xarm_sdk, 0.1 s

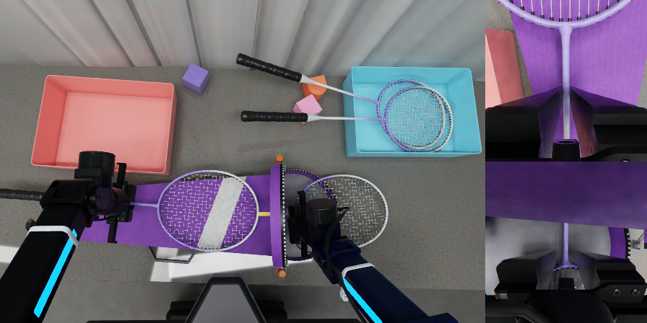R 310 -156 54, 32 24 -91, 93 9 35, 27. L 334 239 131, 0 -8 -100, -100 8 0, 8. Camera 307 -1 897, 17 -3 -98, 1 -100 3
right.set_servo_cartesian([310.0, -156.3, 54.3, 159.0, -11.4, 99.8])
right.set_gripper_position(269)
left.set_servo_cartesian([333.6, 238.9, 130.6, -179.7, -4.3, -94.5])
left.set_gripper_position(77)

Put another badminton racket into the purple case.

right.set_servo_cartesian([310.2, -156.4, 54.4, 158.9, -11.4, 99.9])
right.set_gripper_position(284)
left.set_servo_cartesian([333.0, 237.0, 133.2, -179.7, -4.9, -94.3])
left.set_gripper_position(0)
